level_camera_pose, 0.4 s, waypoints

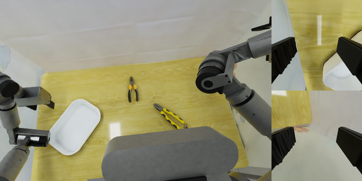R 425 467 375, -5 84 54, -6 -54 84, 72. L -431 735 220, 0 100 -1, 100 0 9, 72. Camera 824, 0 93 38, 100 0 0
R606617344495584554494446584072 L392684305500600499600500509072

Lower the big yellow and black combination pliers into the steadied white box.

L398684308503600498600497497071
